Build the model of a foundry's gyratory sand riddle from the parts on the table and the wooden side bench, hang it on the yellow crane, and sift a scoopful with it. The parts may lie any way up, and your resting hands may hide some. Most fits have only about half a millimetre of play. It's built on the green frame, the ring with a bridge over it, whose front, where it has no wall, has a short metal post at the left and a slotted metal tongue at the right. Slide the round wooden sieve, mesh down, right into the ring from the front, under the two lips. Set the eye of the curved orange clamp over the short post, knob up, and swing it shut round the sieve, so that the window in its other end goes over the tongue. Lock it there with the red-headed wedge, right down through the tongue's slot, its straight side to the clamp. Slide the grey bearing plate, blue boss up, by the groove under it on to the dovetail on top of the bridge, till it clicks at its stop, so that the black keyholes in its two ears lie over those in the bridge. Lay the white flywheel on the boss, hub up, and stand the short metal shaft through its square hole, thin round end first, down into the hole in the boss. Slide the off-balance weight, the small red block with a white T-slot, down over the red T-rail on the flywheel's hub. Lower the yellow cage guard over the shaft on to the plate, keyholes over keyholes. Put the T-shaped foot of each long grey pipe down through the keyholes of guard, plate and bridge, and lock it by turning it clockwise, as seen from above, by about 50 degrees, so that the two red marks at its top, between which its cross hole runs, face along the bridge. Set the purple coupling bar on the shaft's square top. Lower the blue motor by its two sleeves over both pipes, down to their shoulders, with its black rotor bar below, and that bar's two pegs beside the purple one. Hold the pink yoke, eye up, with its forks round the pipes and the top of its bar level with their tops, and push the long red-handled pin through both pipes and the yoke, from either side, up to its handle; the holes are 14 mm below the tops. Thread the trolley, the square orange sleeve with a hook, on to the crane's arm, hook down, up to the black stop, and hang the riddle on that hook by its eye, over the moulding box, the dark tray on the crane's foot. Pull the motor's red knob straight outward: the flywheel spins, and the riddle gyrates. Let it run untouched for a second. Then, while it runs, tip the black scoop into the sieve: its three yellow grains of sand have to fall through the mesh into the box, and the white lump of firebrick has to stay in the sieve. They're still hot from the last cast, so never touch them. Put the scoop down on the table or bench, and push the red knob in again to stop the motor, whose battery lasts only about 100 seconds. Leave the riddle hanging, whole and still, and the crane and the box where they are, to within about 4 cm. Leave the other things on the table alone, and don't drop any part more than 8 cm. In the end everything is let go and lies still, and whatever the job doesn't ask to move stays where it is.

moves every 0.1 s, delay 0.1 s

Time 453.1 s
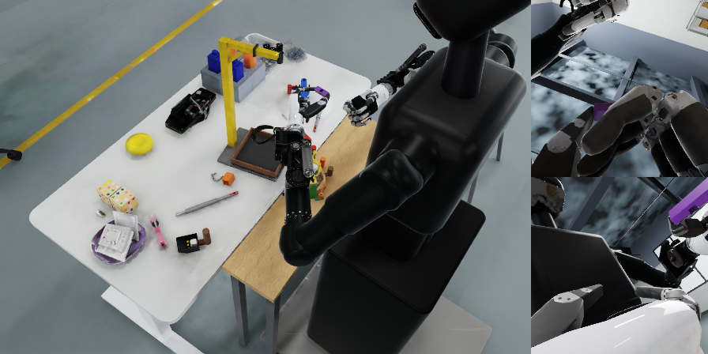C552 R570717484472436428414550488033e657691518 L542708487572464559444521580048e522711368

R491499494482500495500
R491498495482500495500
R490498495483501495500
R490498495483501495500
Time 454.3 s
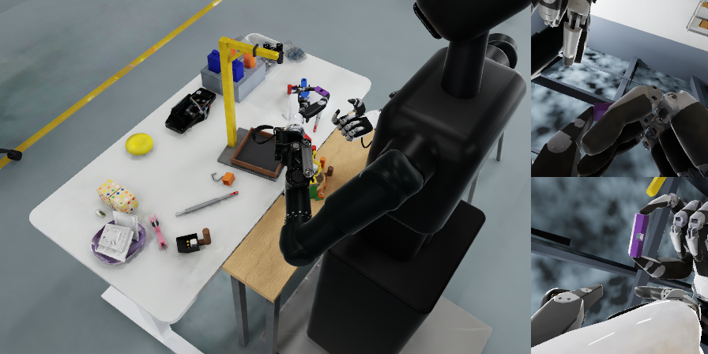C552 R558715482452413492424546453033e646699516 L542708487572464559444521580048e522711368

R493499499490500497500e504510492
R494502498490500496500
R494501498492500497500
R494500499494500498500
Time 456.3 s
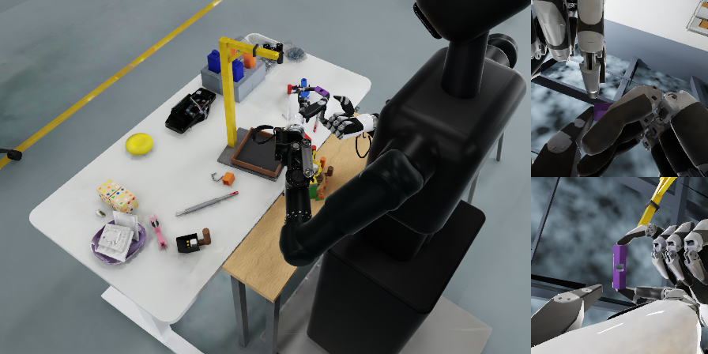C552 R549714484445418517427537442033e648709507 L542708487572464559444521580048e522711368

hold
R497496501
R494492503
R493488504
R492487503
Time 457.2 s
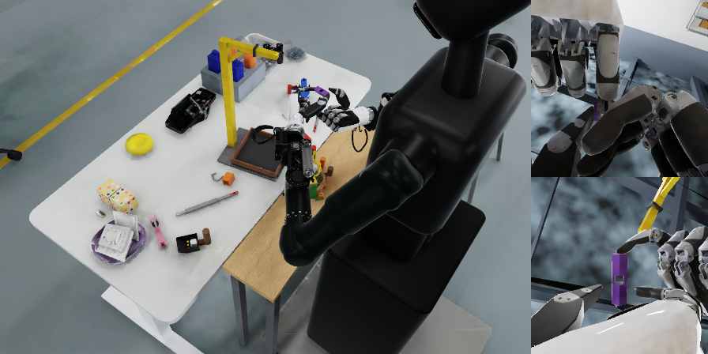C552 R544708486445418517427537442023e647707509 L542708487572464559444521580048e522711368

R499499500501500500490
R500499500500500500490
R500499500500500500490
hold
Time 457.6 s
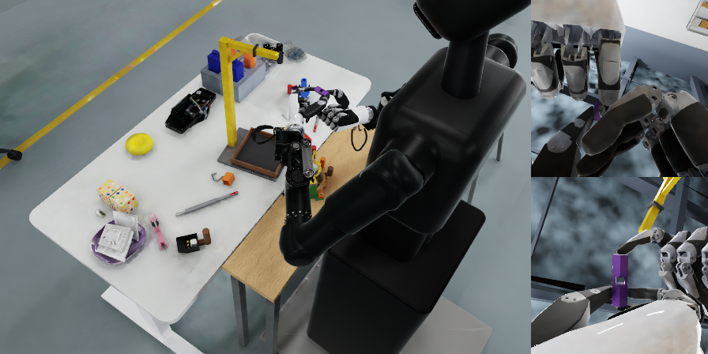C552 R544708486445418517427537443014e647707510 L542708487572464559444521580048e521711368

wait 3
L500499500500500500521
L499498500500500500521
L494502495500500500517
L489505491500500500505
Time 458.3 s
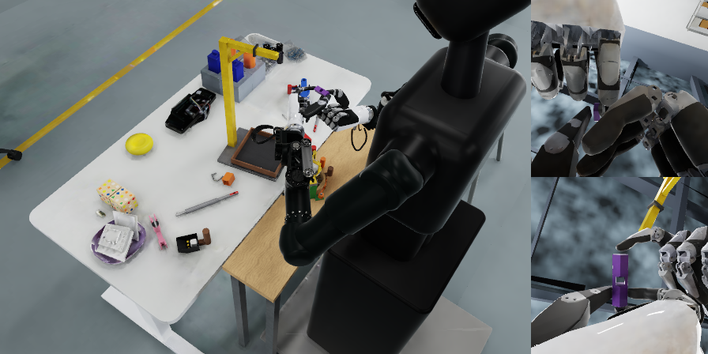C552 R544707486445418517427537442014e647707510 L542708487572463559445521581057e521711368

L487507491
L492504495
L493504495
L493504495
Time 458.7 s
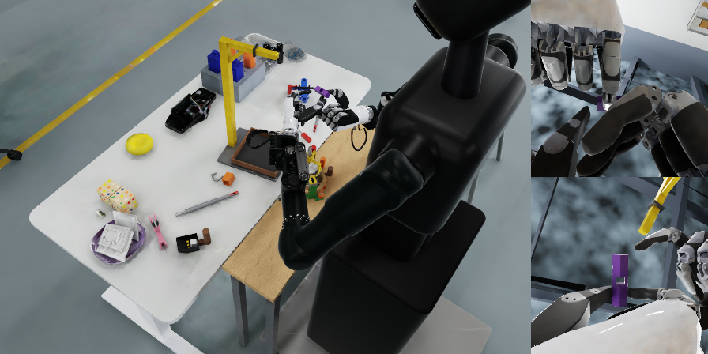C552 R544707486445418517427537442014e647707510 L539709484572463559445521581059e521710365

L492505495
L493503495
L493503495
L493504495
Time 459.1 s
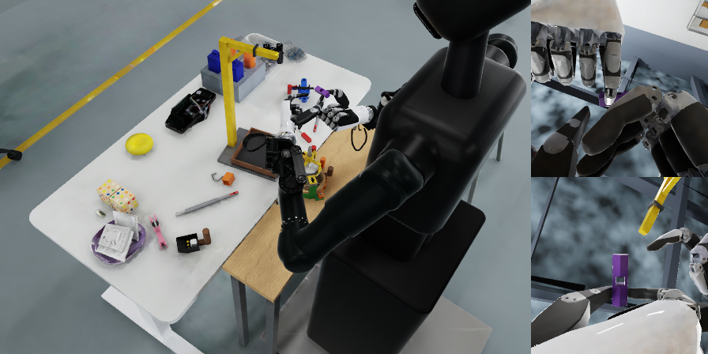C552 R544707486445418517427537442014e647707510 L536710483572463559445521581059e520710363

L495503496
L497502498
hold
hold
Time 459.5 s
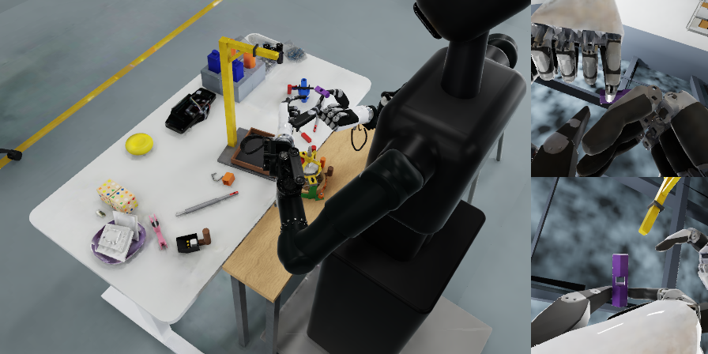C552 R544707486445418517427537442014e647707510 L535711482572464559444521580059e521709361

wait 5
L490505489499496498500
L481509478497492496500
L479511475496491495500
L481511476496492495500
L479512475496491495500
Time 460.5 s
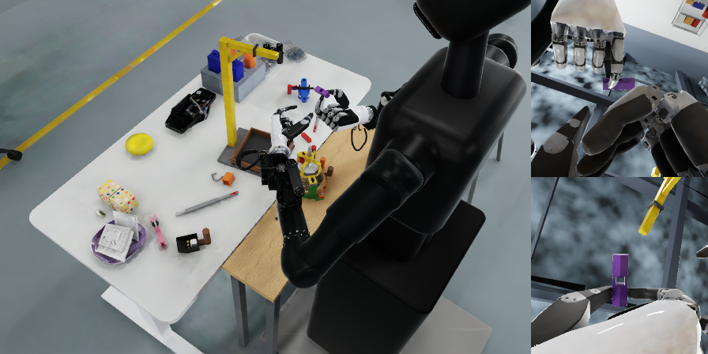C552 R544707486445418517427537443014e647707510 L528714474564462567438527574059e523708353

L480511476496491496500
L480512476496492496500
L479512475497491495500
L480512476497491495500
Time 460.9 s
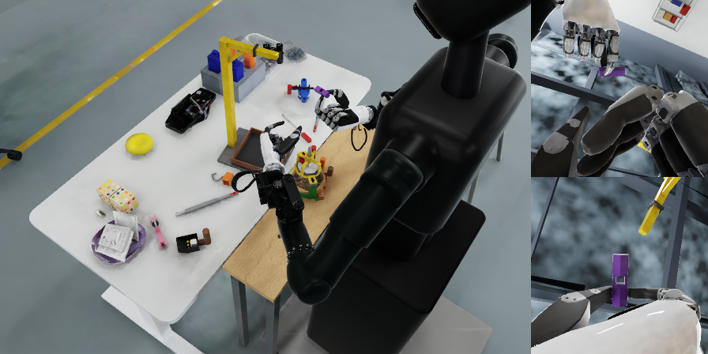C552 R544707486445418517427537443014e647707510 L519719464552462576432535564059e525705343

L481512476496492495500
L480512476496492496500
L481511477496492496500
L489507486498495497500
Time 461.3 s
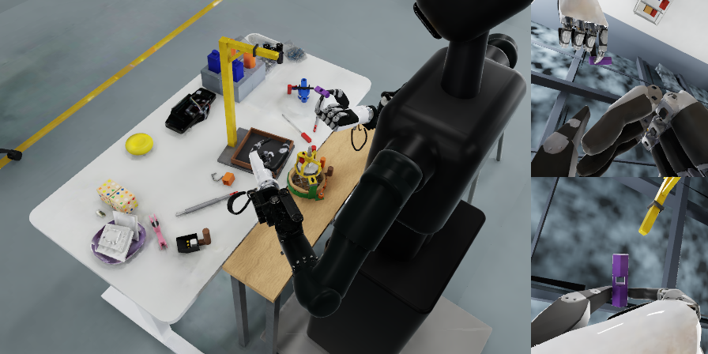C552 R544707486445418517427537443014e647707510 L511724454540463584427543554059e529701336

L491505489498496498500e507499493
L490505489498496498500
L492506489498496498500
L493505491499497498500
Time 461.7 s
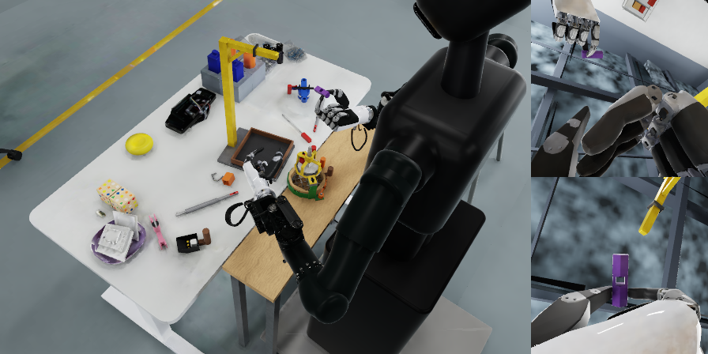C552 R544707486445418517427537443014e647707510 L507726449533464587426547548059e531700333

L494503493499497498500
L495503494
L496503494499498499500
L495503495
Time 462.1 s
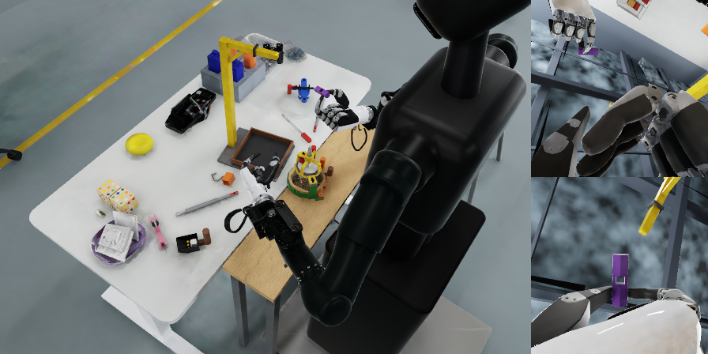C552 R544707486445418517427537443013e647707510 L504727446529464589425549544059e532699331

L495503495499498499500
L496502496
L499501498
L500500499
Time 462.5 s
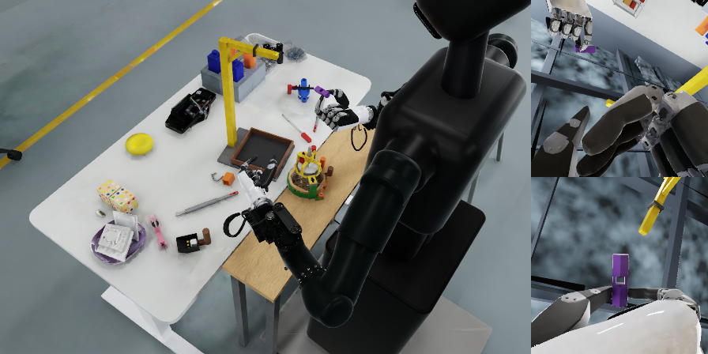C552 R544707486445418517427537443013e647707510 L503728444527465590425550542059e532698330

hold
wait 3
R503497496503498500490
R507494492506496499490
R509493491508496499490
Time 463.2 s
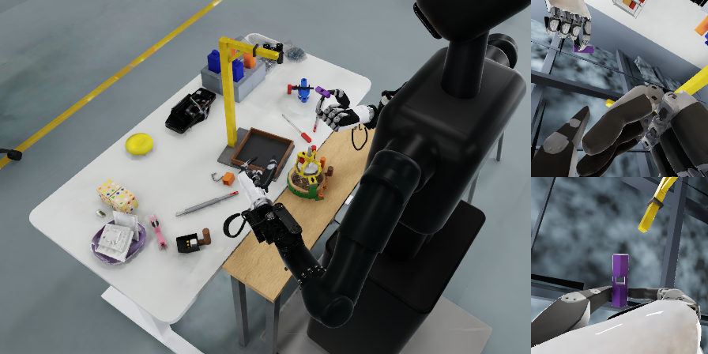C552 R545707485445418514428539442013e647706510 L503728444527465590425550542059e532698330

R509493492508496499490
R507494493506497499490
R506495492511495499490
R507496490516493499490
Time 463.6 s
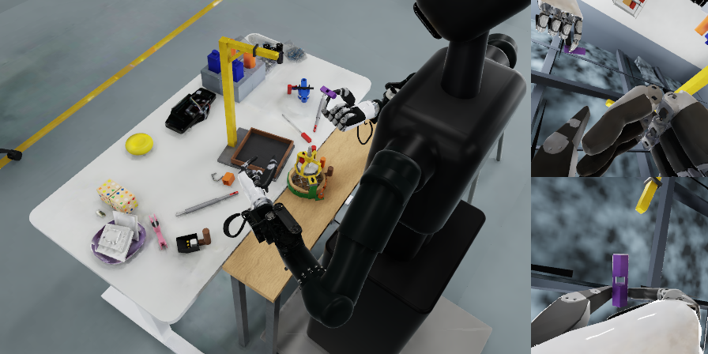C552 R548704481443418501432546443013e650701514 L503728444527465590425550542059e532698330

R506496492518493500490
R504497493518493501490
R502498494518494501490
R502498494519494502490
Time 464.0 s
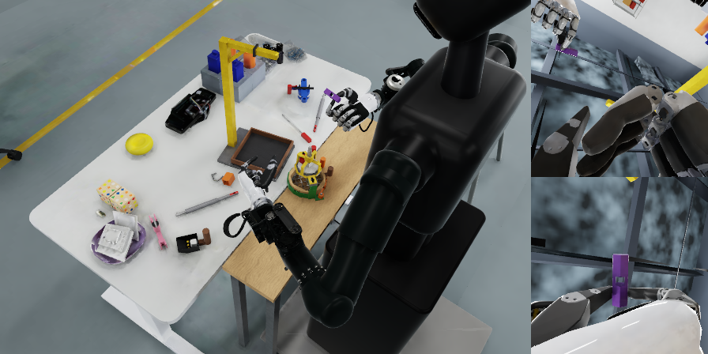C552 R551704477444421475438560450013e651695518 L503728444527465590425550542059e532698330

R502499494519494502490
R501499495518494503490
R501499495518495504490
R500500495519495504490
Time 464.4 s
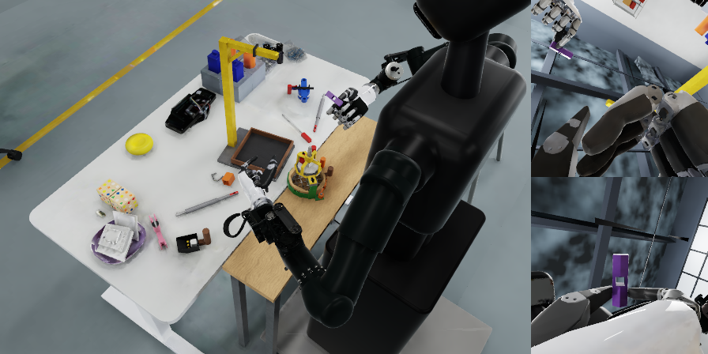C552 R552705475450429450439570462013e650690521 L503728444527465590425550542059e532698330

R500500495518495505490
R500499496518495506490
R499500496518496507490
R499500496517496507490
